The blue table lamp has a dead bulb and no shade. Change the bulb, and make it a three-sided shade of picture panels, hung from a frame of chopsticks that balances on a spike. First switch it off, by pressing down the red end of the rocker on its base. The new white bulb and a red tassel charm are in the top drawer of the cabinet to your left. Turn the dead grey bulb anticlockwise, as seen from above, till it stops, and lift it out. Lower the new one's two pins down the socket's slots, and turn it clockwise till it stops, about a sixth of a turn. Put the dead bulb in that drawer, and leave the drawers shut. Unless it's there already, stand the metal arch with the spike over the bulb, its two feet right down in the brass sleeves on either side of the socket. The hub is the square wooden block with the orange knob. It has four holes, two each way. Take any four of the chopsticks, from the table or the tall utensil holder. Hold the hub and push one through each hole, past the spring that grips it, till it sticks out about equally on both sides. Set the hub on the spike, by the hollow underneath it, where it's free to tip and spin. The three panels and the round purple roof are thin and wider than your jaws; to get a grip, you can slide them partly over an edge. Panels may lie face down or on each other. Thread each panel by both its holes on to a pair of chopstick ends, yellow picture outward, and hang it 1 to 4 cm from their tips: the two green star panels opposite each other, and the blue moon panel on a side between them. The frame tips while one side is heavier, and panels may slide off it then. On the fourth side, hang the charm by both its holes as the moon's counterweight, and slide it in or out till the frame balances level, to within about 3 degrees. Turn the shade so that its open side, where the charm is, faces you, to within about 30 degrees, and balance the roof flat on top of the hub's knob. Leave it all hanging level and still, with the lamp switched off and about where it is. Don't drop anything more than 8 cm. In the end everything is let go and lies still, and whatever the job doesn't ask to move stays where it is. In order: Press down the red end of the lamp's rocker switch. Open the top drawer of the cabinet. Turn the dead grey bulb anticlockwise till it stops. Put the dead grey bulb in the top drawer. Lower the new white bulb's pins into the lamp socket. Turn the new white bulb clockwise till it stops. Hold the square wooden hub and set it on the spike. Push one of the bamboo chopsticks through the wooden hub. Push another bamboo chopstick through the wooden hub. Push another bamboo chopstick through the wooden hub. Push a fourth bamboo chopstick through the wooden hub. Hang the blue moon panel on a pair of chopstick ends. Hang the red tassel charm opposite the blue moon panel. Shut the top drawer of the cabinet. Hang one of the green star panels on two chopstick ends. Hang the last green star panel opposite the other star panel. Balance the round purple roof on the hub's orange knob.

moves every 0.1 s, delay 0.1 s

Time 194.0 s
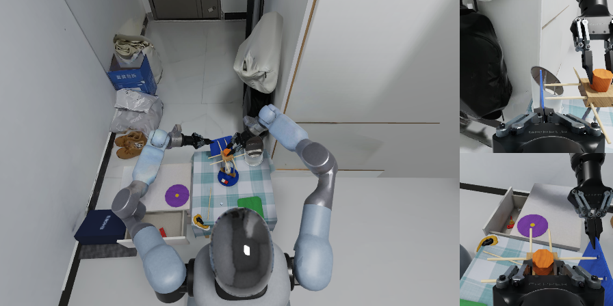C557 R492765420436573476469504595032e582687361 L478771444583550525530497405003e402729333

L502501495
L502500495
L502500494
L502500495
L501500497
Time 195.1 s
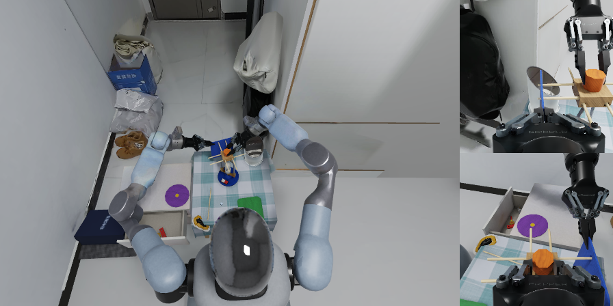C557 R492765420436573476469504595032e582687361 L479771440583550525530497405003e399729331

L502500494
L502500495
L502501497
hold
hold
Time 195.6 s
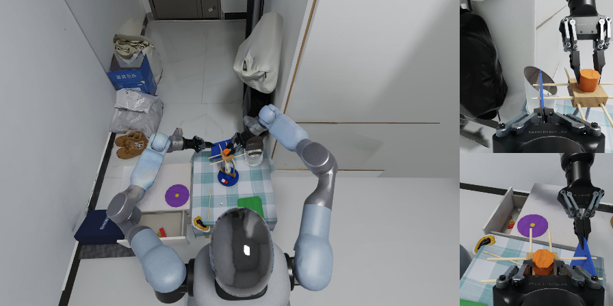C557 R492765420436573476469504595032e582687361 L480771438583550525530497405003e398730329

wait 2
L500500500500501500540
L500500500500501500540
L500500501500500500535
L500500500500500500516
L500500500500500500506
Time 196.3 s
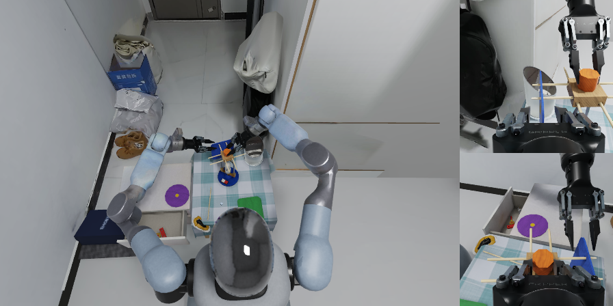C557 R492765420436573476469504595032e582687361 L480771438583550524529497404043e398730329

hold
hold
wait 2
L495497499
L490494497
L482489495
